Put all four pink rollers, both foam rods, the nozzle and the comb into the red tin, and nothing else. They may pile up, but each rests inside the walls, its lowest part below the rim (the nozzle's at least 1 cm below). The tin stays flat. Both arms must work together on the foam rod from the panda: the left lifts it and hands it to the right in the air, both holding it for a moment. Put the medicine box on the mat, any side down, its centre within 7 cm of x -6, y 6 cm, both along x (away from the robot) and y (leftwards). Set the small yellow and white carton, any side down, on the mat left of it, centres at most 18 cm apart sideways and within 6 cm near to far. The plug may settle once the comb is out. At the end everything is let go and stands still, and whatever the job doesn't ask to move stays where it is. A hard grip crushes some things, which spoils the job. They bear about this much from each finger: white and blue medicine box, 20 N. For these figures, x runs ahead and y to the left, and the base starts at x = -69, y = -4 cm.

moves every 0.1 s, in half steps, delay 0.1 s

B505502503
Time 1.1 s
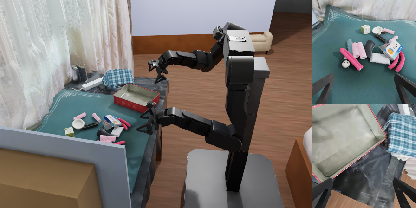C534 R495725648442581509463464586099e584709688 L478726533407536512512499599099e593737507

R497498494 L501500504 B509503504
R497498494 L501498504 B514505504
R497496496 B518506505
R498496498 L501500504 B519507505
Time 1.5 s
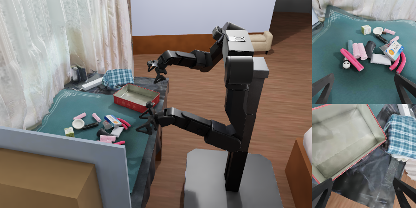C534 R492725647442581509463464586099e582709687 L476726532407536511511499599099e591737507

R498498498 B520507505
B520507505
B520507505
B520507505
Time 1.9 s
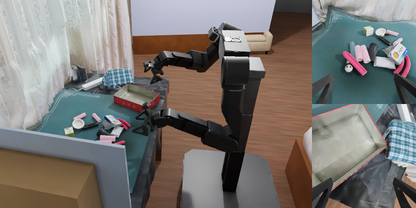C534 R486725645442581508462464585099e576709686 L472726529407536510510499599099e587737506

B519507505
B519507505
B519507505
B519507505
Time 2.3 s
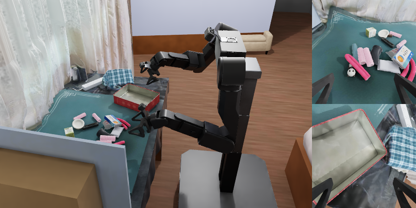C534 R481725643442581507461464585099e570709684 L468726527407536509509499600099e583737505

B520507505
B520507505
B520507505
B520507505
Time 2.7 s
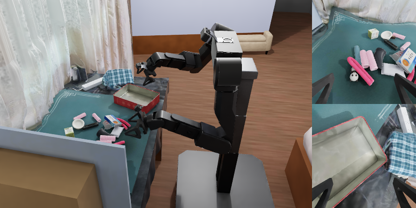C534 R475725640442581507460464584099e564709683 L463726524407536508508499600099e579737503

B520507504
B519507504
B519507505
B519507505
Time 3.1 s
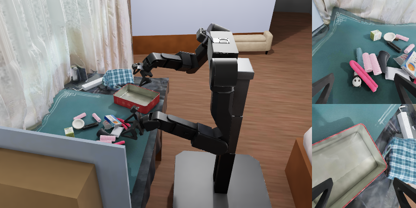C534 R470725638442581506459464584099e558709682 L459726522407536507507499600099e574737502

B519507505
B520506505
B520506505
B520507505
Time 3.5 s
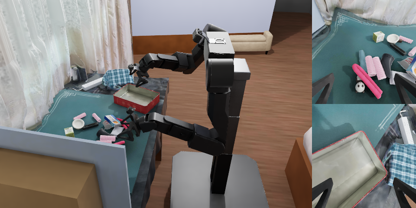C534 R464725636441581506458464584099e552709680 L454726519407536506506499600099e570737501

B520507505
B520507505
B520507505
B519507505
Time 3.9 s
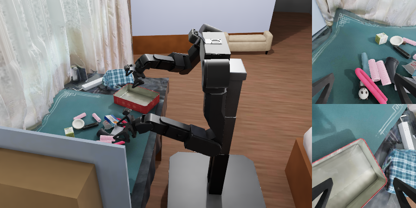C534 R458725633441581505458464583099e546709678 L450726517407536505505499600099e566737499

B519507505
B519507505
B519507505
B520507505
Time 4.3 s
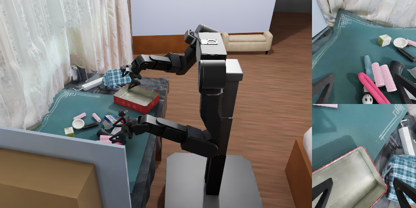C534 R453725631441581504457464583099e540709677 L446726514407536504504499600099e562737498

B520507505
B520507505
B520507505
B520507505
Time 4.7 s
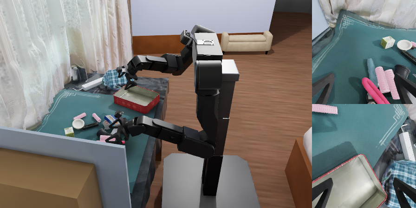C534 R447725628441581504456464582099e534709675 L441726512407536503503499600099e558737496

B520506504
B519506504
B519506505
B519507505
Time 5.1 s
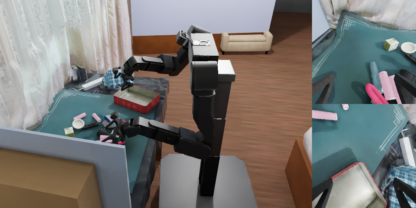C534 R442725626441581503455464582099e528709673 L437726509407536503502499600099e554737495

B519507505
B520507505
B520507505
B520507505
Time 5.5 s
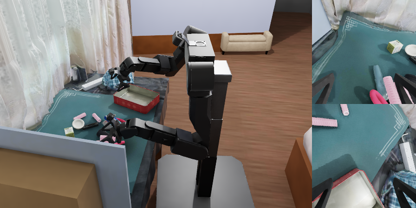C534 R437725623441581503454464581099e522709672 L433726506407536502501499600099e550737493

B520507505
B520507505
B520507505
B520507505
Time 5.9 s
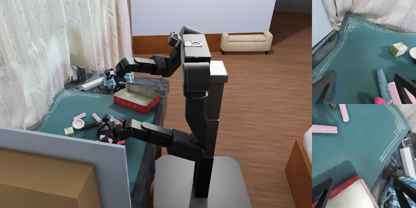C534 R431725620441581502453464581099e516709670 L429726503407536501500499600099e545737492

B519507505
B519507505
B519507504
B520507504
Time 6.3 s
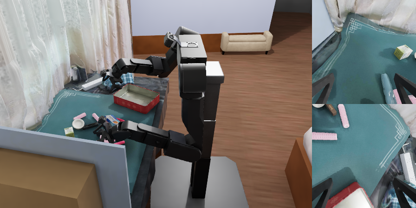C534 R426725617441581502453464580099e510709668 L425726501407536500499499600099e541737490

B520506505
B520506505
B520506505
B520507505
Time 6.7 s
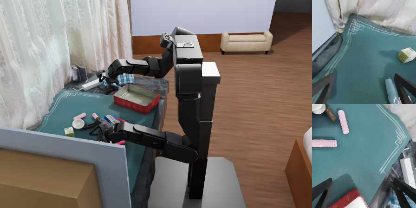C534 R421725615441581501452464580099e505709666 L420726498407536499498499600099e537737489

B520507505
B519507505
B515505503
B510504502
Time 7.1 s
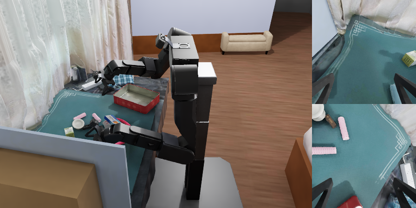C534 R415725612441581500451464580099e500709664 L416726495407536498497499600099e534737487

B506502501
hold
hold
hold
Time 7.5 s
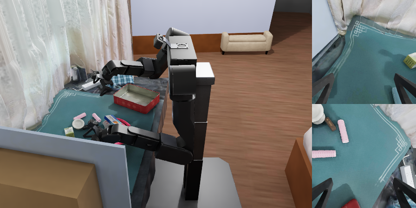C534 R414725611441581500451464579099e498709664 L415726495407536498497499600099e532737486

hold
L502498504498510498460
L504500506498520498460
L508498504492536496466
L510500504490548494486
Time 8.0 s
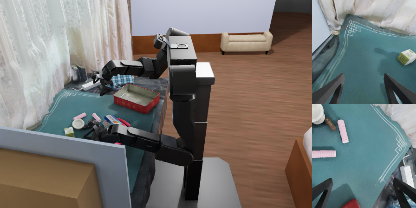C534 R414725611441581500451464579099e498709664 L416726499408537513514498599052e532735478

L510500502484556496500
L510504504482560496500
L504502504480562496500
L502500508478562496500
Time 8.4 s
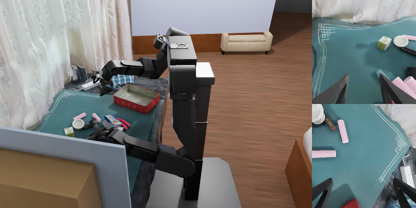C534 R414725611441581500451464579099e498709664 L420725503423542548555506583050e528725457

L504504510472560498500
L504506510468558500500
L508506514462552502500
L506502516454546508500
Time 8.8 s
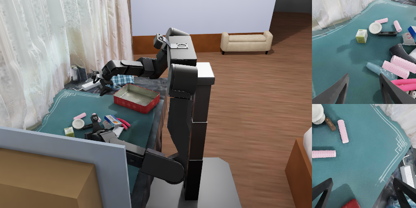C534 R414725611441581500451464579099e498709664 L423726507448555566585520549050e515714442

L510502520444536516500
L510496524442526522500
L522488536444532520500
L522488540444538518500
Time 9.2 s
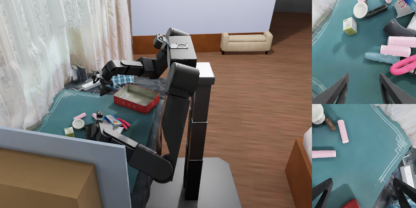C534 R414725611441581500451464579099e498709664 L426729510456575549589542517050e503707439

L514492534450546506500
L516498532456550494500
L506504522458548482500
L502516514458544472500
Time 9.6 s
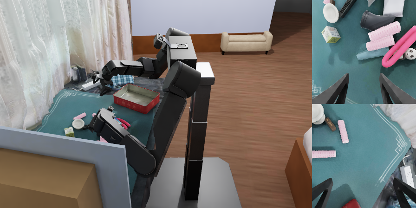C534 R414725611441581500451464579099e498709663 L432729516473590535589537472050e485697441

L496522504454542470500
L498520510458540466500e370378547
L498526508454540468500e372372567
L498524498448540470500
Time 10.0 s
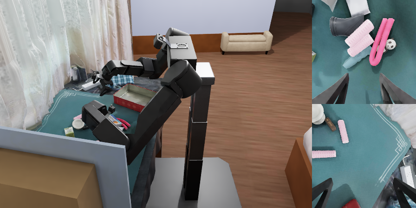C534 R414725611441581500451464579099e498709663 L434732518504599511579504439050e463679450

L498532500452532476500
L500536500460524482500
L500538492474514490500
L496536486484506498500e480482536
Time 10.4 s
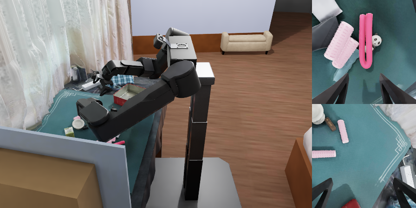C534 R414725611441581500451464579099e498709664 L436739519518597483564476427050e448666464

L498528490494502500500e488484518
L498514490
L492500500
L494498504
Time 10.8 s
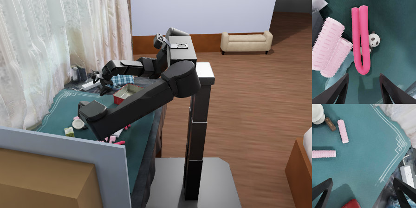C534 R414725611441581500451464579099e498709664 L437744517519596480563473427050e446665467

L492498504
L492498504
L492498504
L494498504
L496498502
L496498502
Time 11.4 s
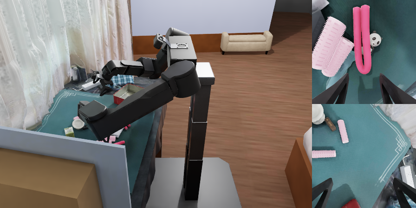C534 R414725611441581500451464579099e498709664 L437743517518596480563473427050e446665467

L496498500
hold
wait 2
L502516496
L504530494
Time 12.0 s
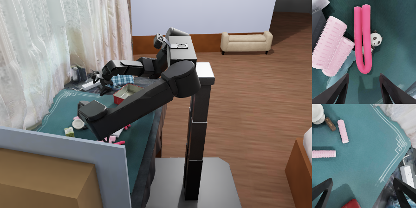C534 R414725611441581500451464579099e498709664 L435743517515597479563474427050e446665467

L512534496e504518502
L524542494500498492500e502520504
L516532492
L514530494
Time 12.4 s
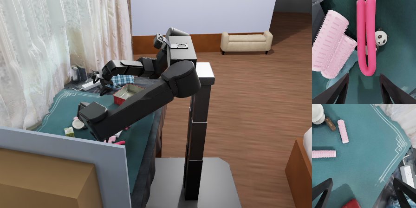C534 R414725611441581500451464579099e498709664 L434747516515597480564475427050e447668467

L522532496500500494500
L520528498
L516526498e498504504
L516528496e496498506
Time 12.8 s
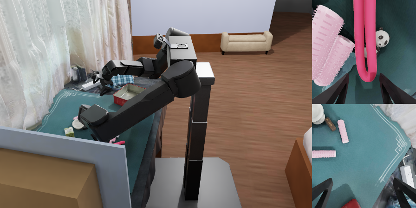C534 R414725611441581500451464579099e498709664 L436752516516597482564476427050e448670467

L516520492
L506506498
L506502500
L506502500
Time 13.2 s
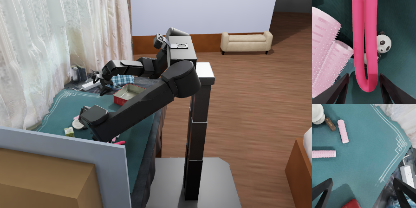C534 R414725611441581500451464579099e498709664 L437754515517597481564474428050e447670468

L506502500
L506502500
L506502500
L504502500
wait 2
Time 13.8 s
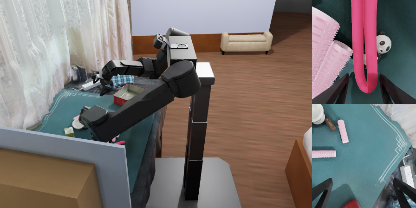C534 R414725611441581500451464579099e498709664 L437754515517597481564474428050e447670468

hold
R500500500500500500460 L502500502500500500460
R500500500500500500460 L502500500500500500460
R500500500500500500473 L502500500500500500463
R500500500500500500494 L500500500500500500475
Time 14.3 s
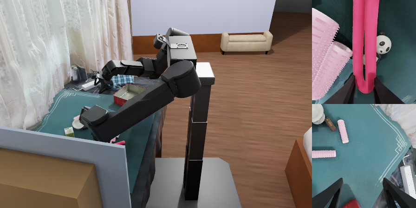C534 R414725611441581500451464579055e498709664 L437754515517597480564474427026e447670468

L500500500500500500475
L500500500500500500475
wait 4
R512498488496498494500 L500482500
R522496478492494486500 L500466500
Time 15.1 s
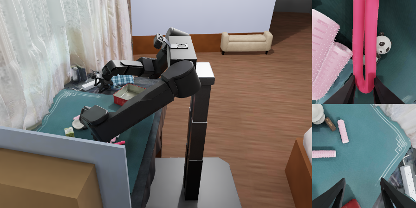C534 R415725611443582499450466580057e497709664 L439754516519596481564473428026e447668468

R538488460482490476500e482478512 L492430502504504506490
R550478446476488470500e474472514 L490406510508506510490e490408484
R558468438476488468500 L494414530526514520490e510442458
R566470436472492462500 L500430546540522528490
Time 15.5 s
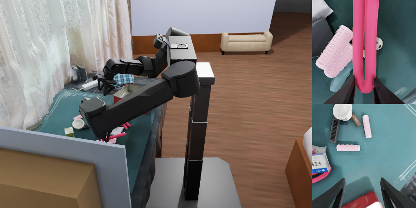C534 R426724599466591479441497580057e493705665 L436739520509599486560483422026e447662465

R570474438472496460500e456434530 L520460564552524524490
R568474440472500462500 L530482572554526520490
R570478438468506464500 L536492574556522514490e548582454
R570480430462512462500e498516486 L524488570556522516490e544552460
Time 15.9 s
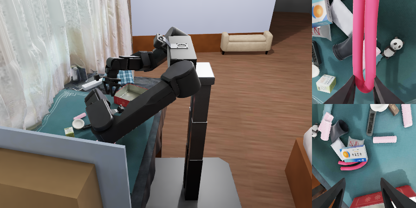C534 R440720588493591459448532579057e488699667 L437733534492597524547525415026e454669455

R573480421458514466500e508530480 L520482560552524516490
R575486423458516468500 L526490562554522512490
R571498422460512472500 L530498548544518506490
R553504426466510482500e528548470 L524502532534514502490
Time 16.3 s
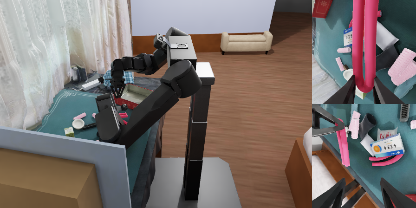C534 R452718574506576435468563571057e490704664 L438728548487580559528560425026e460675449

R532512444480506490500e506518486 L516508522524510502490
R520522466 L512512512516506498490
R514520478 L506514502508502498490
R510514480 L502514496504498498490
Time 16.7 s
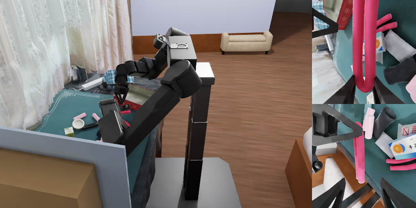C534 R455720566506570429473569567057e492709661 L440727553490570571522571433026e463678448

R508508486e492496500 L502514492
R508508490e494494502 L502516490
R506506498 L500514490
L500514490
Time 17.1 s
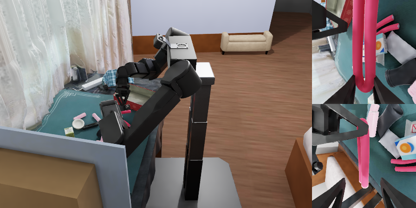C534 R457721564508569428473571565057e492709660 L440727554490569572522572434026e463678447

L500514490
L500514490
L498512492
L496506494
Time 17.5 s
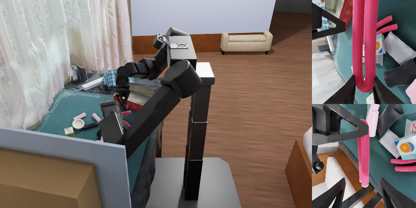C534 R457721564508569428473571565057e492709660 L440728553490569572522572434026e464679447

L498504496
hold
hold
hold
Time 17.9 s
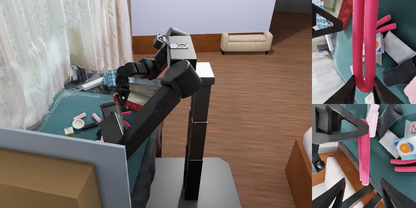C534 R457721564508569428473571565057e491709660 L440728552490569571523571434026e464679447

hold
R502516486498502502500
R504528476498504506500
R512530478
R522528472
R516526472
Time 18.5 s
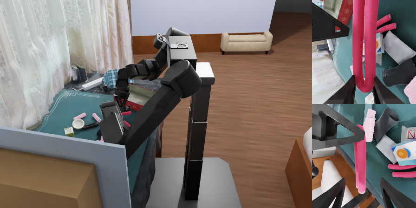C534 R455724562502570429471569567057e492710659 L440728552490569571523571434026e464679447

R516524474
R516522476498500496500
R514518478
R516518480
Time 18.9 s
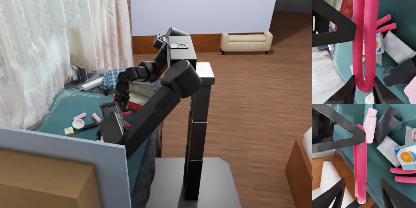C534 R456727559501570429471569567057e491712657 L440728552490569571523571434026e464679447

R514518480496498498500
R514520482
R516516484
R514510488
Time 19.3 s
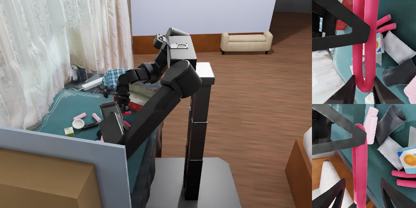C534 R456730557501570428471569566057e492713656 L440728552490569571523571434026e464679447

R514506490
R514506490
R514506490
R510504492
